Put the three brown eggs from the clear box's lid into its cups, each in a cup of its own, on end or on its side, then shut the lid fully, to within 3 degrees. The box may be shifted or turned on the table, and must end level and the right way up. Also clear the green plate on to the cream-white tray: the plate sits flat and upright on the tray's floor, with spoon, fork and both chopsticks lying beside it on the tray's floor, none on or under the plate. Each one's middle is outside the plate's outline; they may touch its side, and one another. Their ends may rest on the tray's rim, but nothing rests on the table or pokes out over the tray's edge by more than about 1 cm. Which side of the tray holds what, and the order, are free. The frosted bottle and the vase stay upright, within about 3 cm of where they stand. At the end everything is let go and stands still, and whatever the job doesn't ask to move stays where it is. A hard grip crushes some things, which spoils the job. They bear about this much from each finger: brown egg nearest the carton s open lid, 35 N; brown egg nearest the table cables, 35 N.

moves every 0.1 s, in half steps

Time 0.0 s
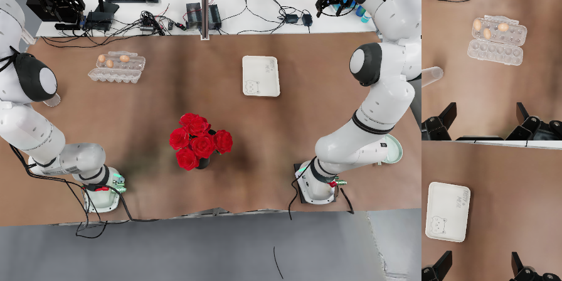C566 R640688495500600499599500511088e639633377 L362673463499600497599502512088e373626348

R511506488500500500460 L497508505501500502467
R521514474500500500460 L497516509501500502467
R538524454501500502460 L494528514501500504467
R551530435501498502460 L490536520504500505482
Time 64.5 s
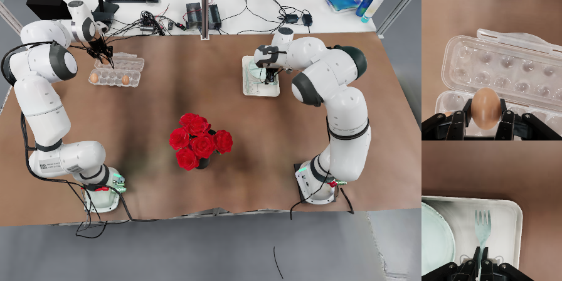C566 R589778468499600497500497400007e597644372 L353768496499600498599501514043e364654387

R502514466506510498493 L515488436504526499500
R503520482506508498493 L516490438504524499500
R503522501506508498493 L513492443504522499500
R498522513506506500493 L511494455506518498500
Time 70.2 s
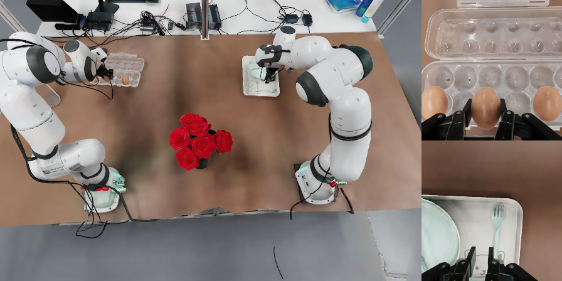C566 R588773471497600501501501400023e599642371 L356776475501596530600501494043e363639371

R503502587498486494500 L508514499
R505514595498484492500 L509516501
R505522601499484490500 L509520503
R502522611499482490500 L510524505
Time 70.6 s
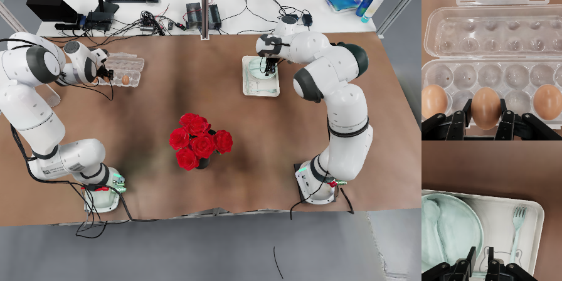C566 R588770483496600501507501400023e599646377 L356777474501595530600501494043e363639371

R501522594497484490500 L508526506
R502524590498484492500 L508522506
R501524582498486492500 L508518506
R501524575498486492500 L506514506
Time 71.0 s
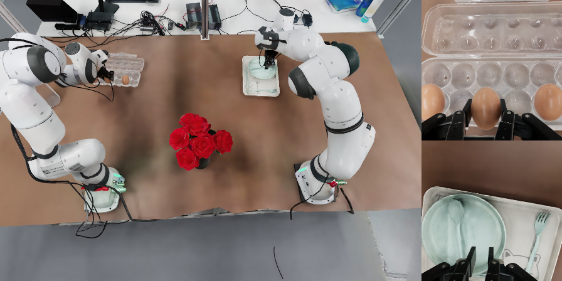C566 R588770494497600501514502401023e598652384 L356779474502595530600500494043e362639372

R501522567496488493500 L506512506
R500524559496490493500 L506512506
R502526546496492495500 L506510506
R502526539498492494500 L506508506
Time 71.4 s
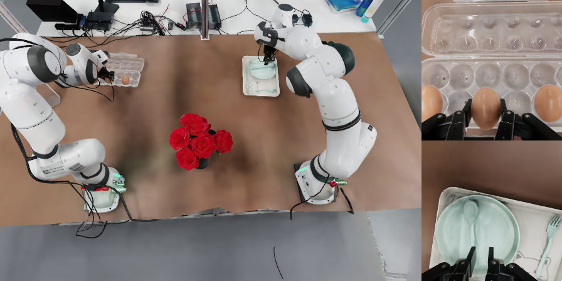C566 R588769501498600501517502402023e598657389 L357780474502595530600500493043e362640372

R502526533496494495500 L504506505
R502526531496494495500 L501502504
R500526532496494495500
R502526533496494495500
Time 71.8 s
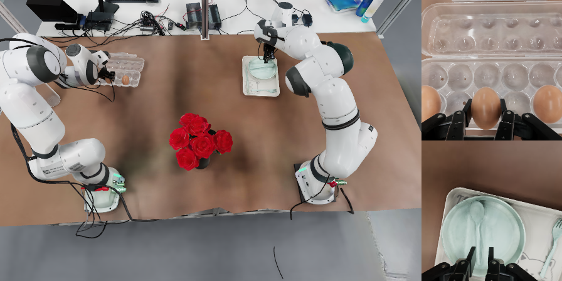C566 R588769504498600501519502402023e599659391 L357780474503595531600499493043e361640372

R502528531496494495500
R504528524496494495500
R504528520496496495500
R502528514496496495500
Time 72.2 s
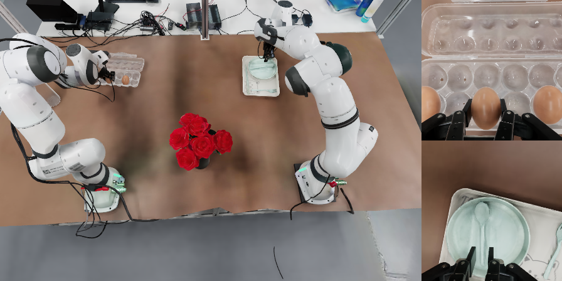C566 R588769506498600501520502402023e599660392 L357780475503595531600499493043e361640373

R501528510496496495500
R501528510496496495500
R503528510496496495500
R503526510496498495500
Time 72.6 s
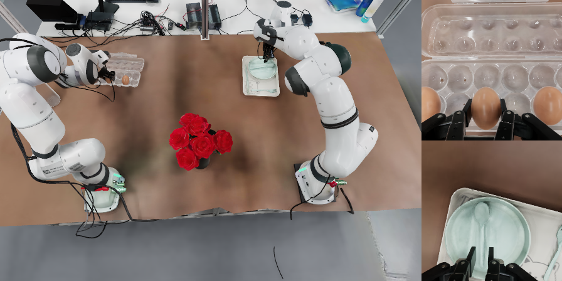C566 R588770506499600500521500402023e599662393 L357780475503595531600499493043e361640373

R503518510
R501508508
R497498505
R496494499
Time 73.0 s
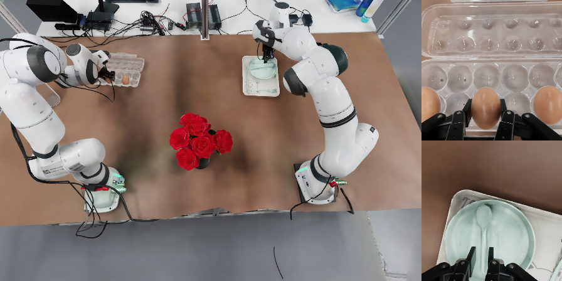C566 R589773508500600499522499403023e599665395 L357780475503595530600500493043e361640373

R497492497
R500494494
R500496494
R500496494
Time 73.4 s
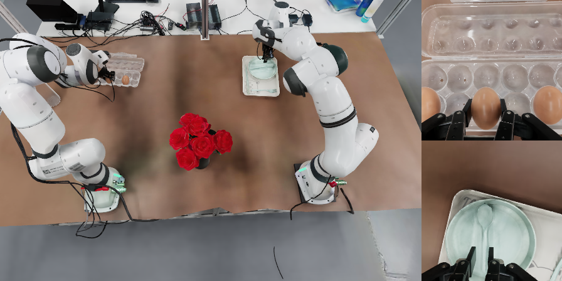C566 R588773508501600499522499402023e599665395 L357780475503595530600500493043e361640373

R500496494
R500496494
R500496494
R500496494
R500496494
R500498494
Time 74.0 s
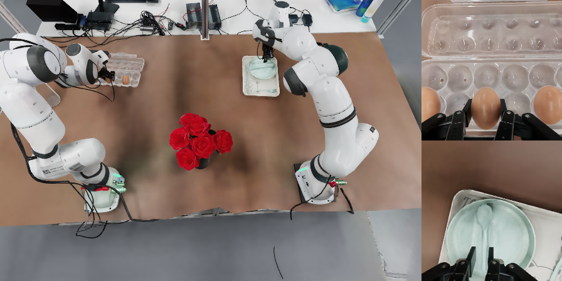C566 R588772508500600499521499402023e599665395 L357780475503595530600500493043e361640373

R500500494
R500500494
R499502496
hold
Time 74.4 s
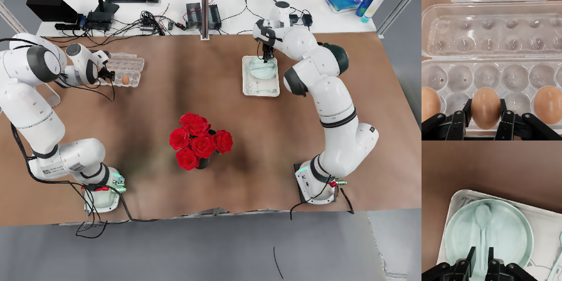C566 R588772507500600499521499402023e599664395 L357780475503595530600500493043e361640373

hold
hold
hold
hold
R504508505 L500500500500498500512
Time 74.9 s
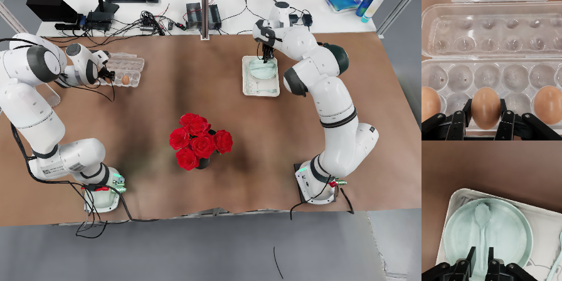C566 R588772507500600499521499402023e599664395 L357780475503595530600500493043e361640373

R506518506 L500500500501498502512
R509534510 L502500499501500502512
R513550513
R512558517 L506488511
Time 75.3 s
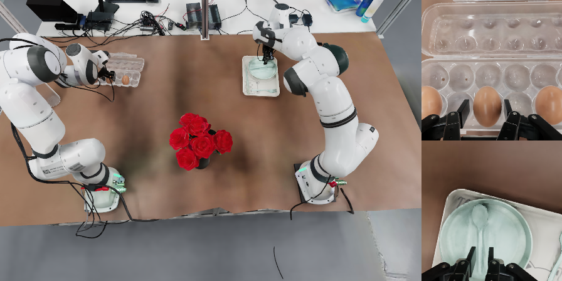C566 R589775506500600498521498402023e599665395 L356780475502595530600500493055e362640373

R513562521 L505476523
R509562522 L503462541
R507558523 L498452553
R503554522 L492460559495514504500
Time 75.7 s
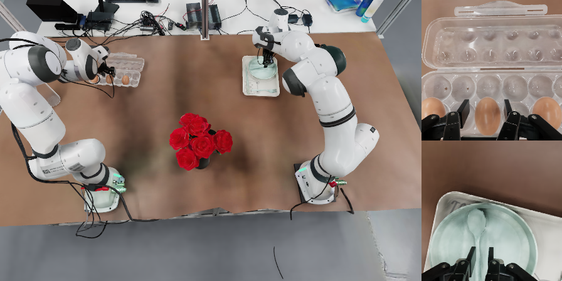C566 R591782506501600498520498402023e599667397 L357776480502595531600501493055e362640373

R499548523 L486472559492528507500
R497538524 L480490561490542507500
R497528524503498503500 L477506564490548507500
R495520525504498505500 L472522570490550507500
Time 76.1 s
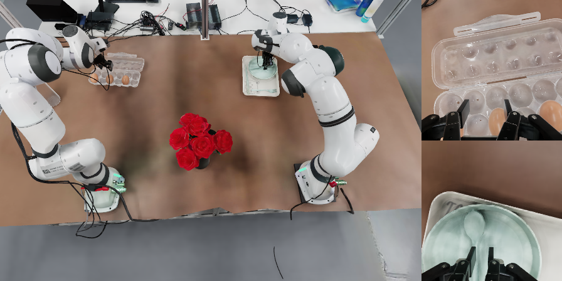C566 R591785506502600498520498402023e599669397 L353770487501597525597506475055e361642374

R495516525504498505500 L471530574489552506500
R495516525504498505500 L473532578489552506500
R495516525504498505500 L475530579489552506500
R497514522 L476526581489552506500
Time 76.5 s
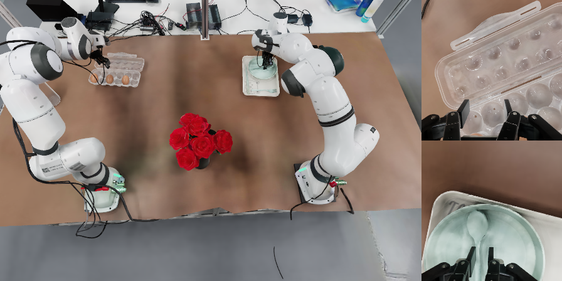C566 R591786507501600499521499402023e599670398 L348772495500598518587509452055e357649381

R499512517 L478524581489552506500
R499510511 L481528578489554504500
R497504505 L482532573489554504500
R496498501 L487544559494540500500
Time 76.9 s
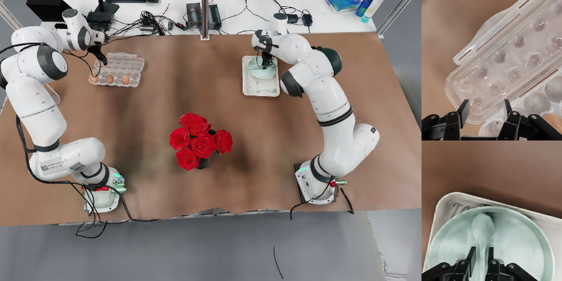C566 R591788509500600500521500402023e599672399 L343774503498599511572509432055e355658387

R497494499 L495552544497526497500
R499494498 L502554531501516496500
R501496496 L507546521500512494500
R503496495 L510538518500508494500
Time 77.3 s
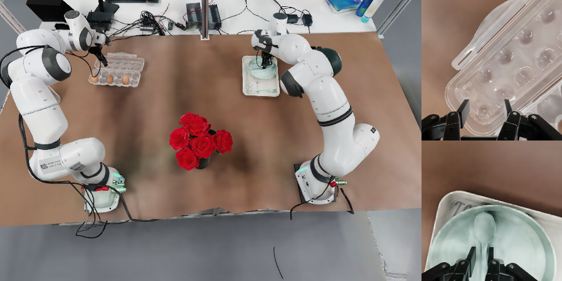C566 R590788509500600500522500402023e599672399 L342780506498600509568508427055e353664391

R503496495 L509530516503508495500
R503496495 L511528513503508495500
R503496495 L513530513503508495500
R503496495 L511532513503506495500
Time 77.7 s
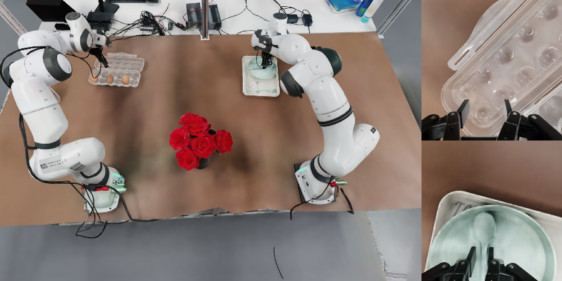C566 R590788509500600500522500402023e599672399 L342782505498600508568507427055e353666392

R503496495 L511528515504506494500
R503496495 L511524515504506494500
R503496495 L510518518504506494500
R500496494 L509516516504506494500
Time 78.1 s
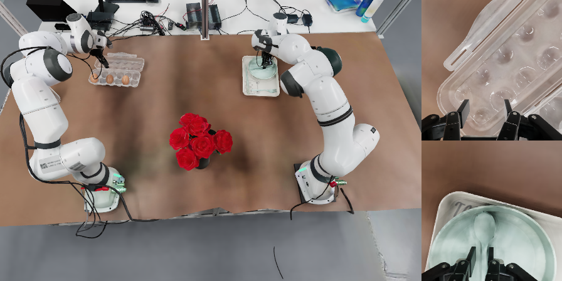C566 R590787509500600500521500402023e599672399 L342784505499600508568507427055e353667392

R500498494 L509514516505506496500
R500498494 L509514516505506496500
R500498494 L509514514503506495500
R498500494 L507510510503504495500
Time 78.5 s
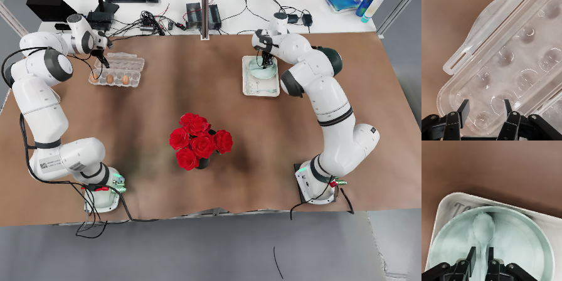C566 R591787509500600500521500402023e599672399 L343785506499600510566508425055e353668392

R499500496 L505506509
R497500497 L501500504
R497500497
R497500499 L501496497
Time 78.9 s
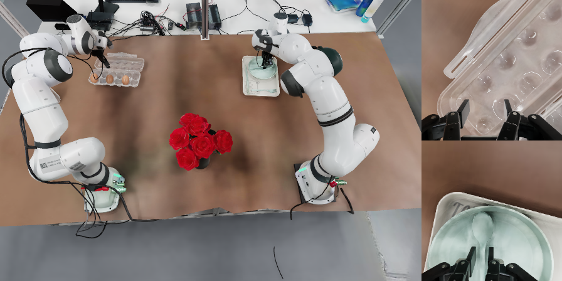C566 R591787509500600500521500402023e599672399 L343786508501599511566508425055e352669393

L503498497
L503498497
L503498497
L503498497
L503498497
L503498497
L503498497
L503498497
L503498497
L503498497
L503498495
L501498496
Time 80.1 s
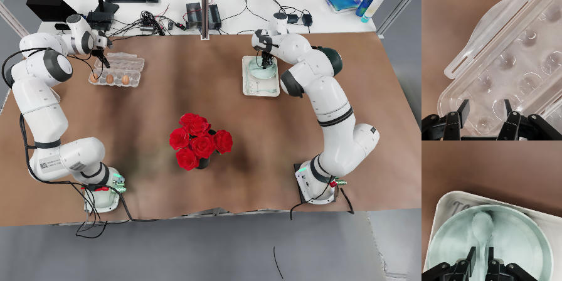C566 R590787509500600500521500402023e599672399 L343786508501599511566507425055e352669393

L501498496
L501498496
R500500500500500500477 L498498480
R500500500500500500477 L497496463
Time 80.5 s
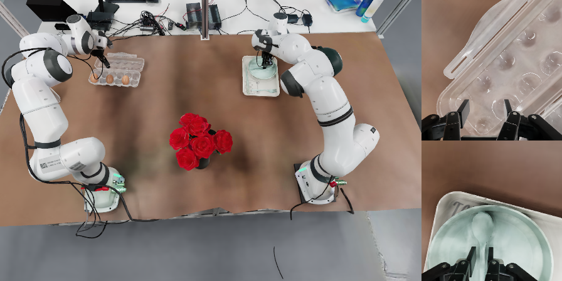C566 R590787509500600500521500402015e599672399 L343786507501599511566507425055e352668392

R500500500500500500478 L486496437500498500500
R500500500500500500493 L473496416502494499500
R500500500500500500493 L472496421500494500500
R500492500500500500493 L472498406500492500500
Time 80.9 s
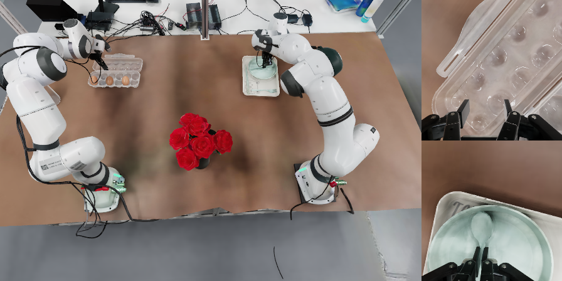C566 R590787509500600500521500402007e599671399 L341786500502599512567508427055e350662388

R500484500 L476498399499492498500
R500482500 L484500411499494498500
R500468500 L489500401499494498500
R499458498 L495500394499492498500
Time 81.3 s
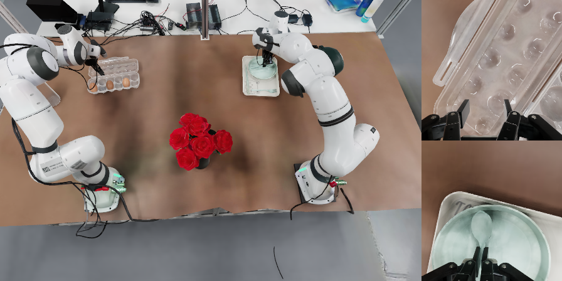C566 R590784509499600500521500402007e599670398 L338785489502599513570508429055e349655383

R501462497 L500500410499494498500
R501458483499502496493 L506498401499494498500
R503458470499504496493 L511498398501492497500
R502466466501504496493 L513498412501492497500
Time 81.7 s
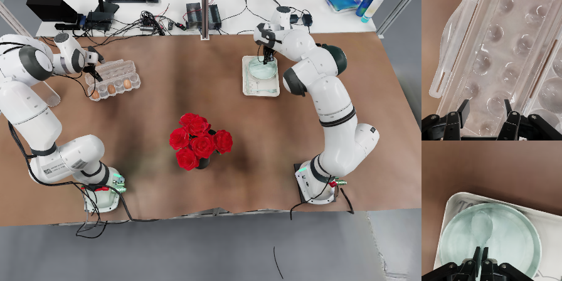C566 R590778508498600499520500402007e599666396 L337786478502599514572508431055e349649377

R500476441501510496493 L520496405501492497500
R499486420501516496493 L527498401501490496500
R501494432501514496493 L525496421501492497500
R503498423503514495493 L527496422499492498500
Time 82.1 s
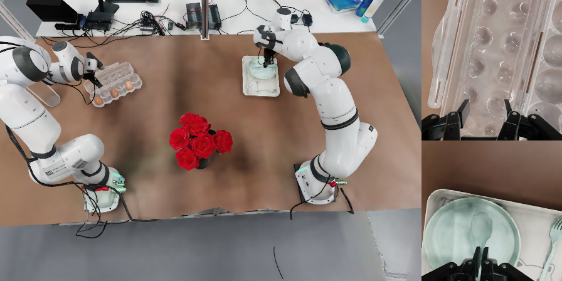C566 R589776498499600497514498401007e598659390 L339786467503599515574508433055e350643372

R503498419505516496493 L530496423499492498500
R507498437505514496493 L527496441499492498500
R504494427505516496493 L528496443501492497500
R504492421506518498493 L528496443501492497500
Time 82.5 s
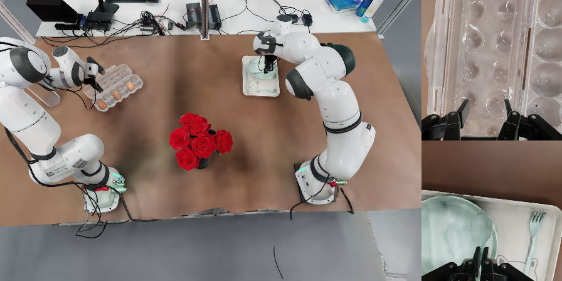C566 R589777487499600497506497400007e596653384 L342786459503599515575507434055e352640368

R504490440506514498493 L523496455501494497500
R504494440506514498493 L510486472
R502496441506514498493 L499474492
R504510455506512498493 L490446507
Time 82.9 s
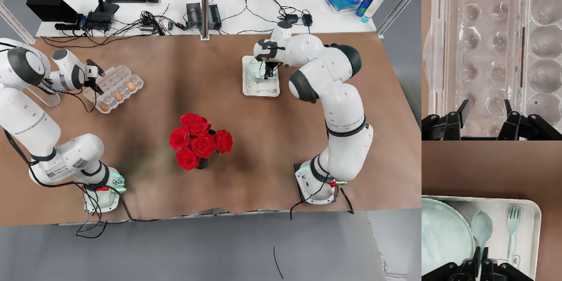C566 R589777477499600497499497400007e596648378 L343785456504599515576507436055e353638365

R504524467508508498493 L482424516
R505530488508506498493 L480420530497500490500
R501532504508504498493 L480426542496500480500
R497530511506504500493 L484448560492500469500
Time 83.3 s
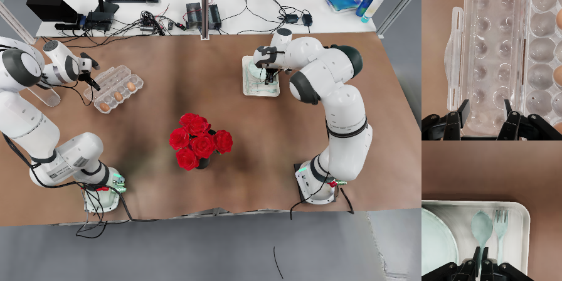C566 R590781472501600497497497400007e596647376 L341774458509599513578502437055e353635361

R494530521507502502493 L484470573491498459500
R497526524507502502493 L488490567493500466500
R500528527508502499493 L492506572495500466500
R501528529508502499493 L496514571495498466500
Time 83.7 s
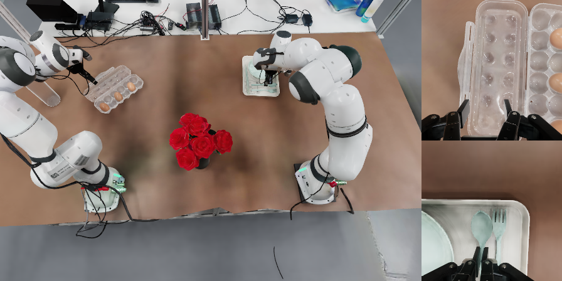C566 R589784471500600497497497400007e596647377 L339770464524597509577487438055e347639363

R500526527508500499493 L499512568495498466500
R498524528506500500493 L496508564496498470500
R498520528506500500493 L493504557498500475500
R499516530506500500493 L493502551499500477500
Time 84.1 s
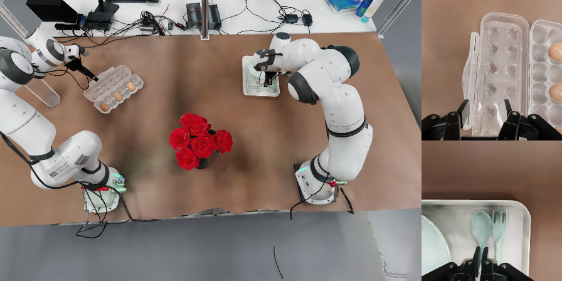C566 R590786470500600496496496400007e595648377 L340772470536593507575475439055e341645367

R499512530508500499493 L496500545498500480500
R497512530508500499493 L495500544498498482500
R497512530508500499493 L495500542498498482500
R497512530506500500493 L493500538499498484500
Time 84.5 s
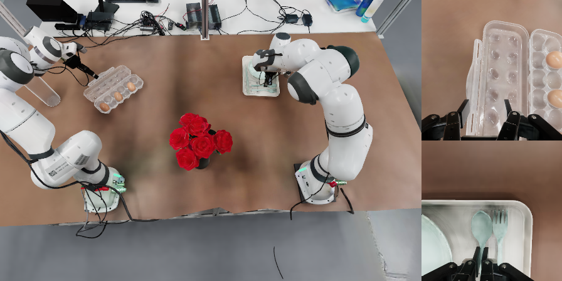C566 R589786471500600498496498400007e595649377 L340771473542591505574469440055e338649370

R498512526 L493502530500500487500
R499508521 L493502525501500489500
R499504515 L493502519501500491500
R499500509 L495500516502500493500
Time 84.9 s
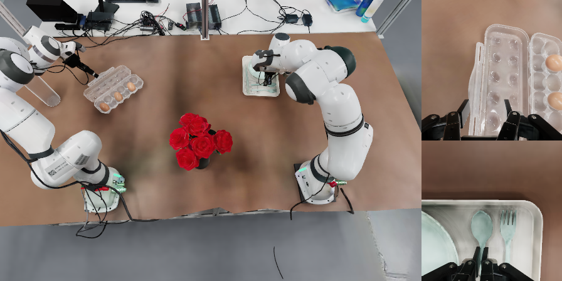C566 R590787474501600499496499400007e594651379 L339771475545589505573467440055e336651371

L494500514
R497496499 L494500514
R499496496 L494502514
R501498496 L495504510
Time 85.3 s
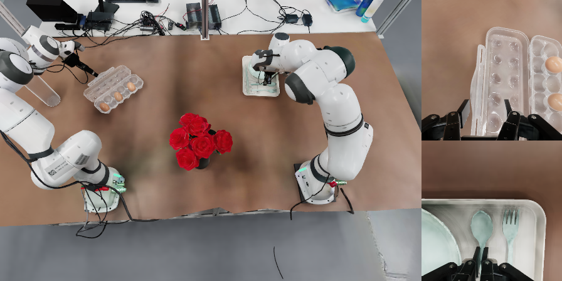C566 R589787475501600500496500400007e594651379 L339771476546588506572466440055e335652371

R501498496 L498504507
R501498496
R500498494
R500498494 L501498497
